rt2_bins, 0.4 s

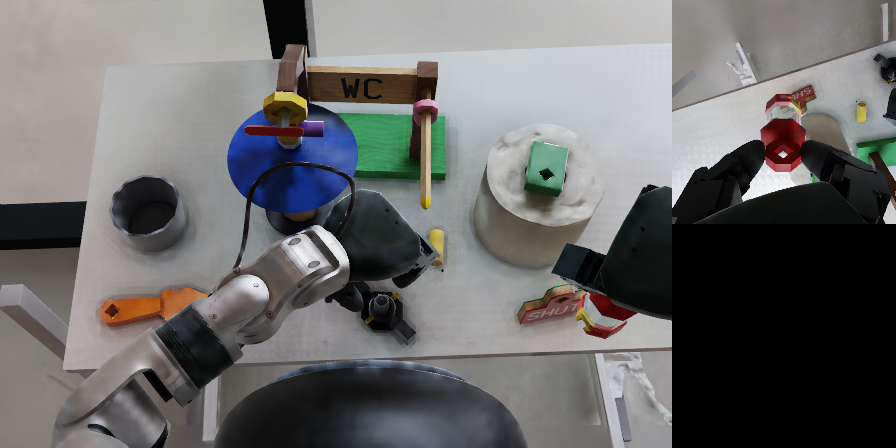R 227 -204 201, 25 -7 -97, 28 96 0, 28, tips -14 68 131, -15 104 129, -50 44 61. L 283 -13 54, -25 -8 -96, 47 -88 -4, 37, tips 29 63 122, 32 108 128, 53 42 46. Camera -8 5 766, 46 3 -89, 1 -100 -3

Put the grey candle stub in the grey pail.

0 128 128 128 128 128 128 255 128 128 128 128 128 128 128 128 128 125 127 118 128 128 128 161 128 128 128 128 128 128 128 128 128
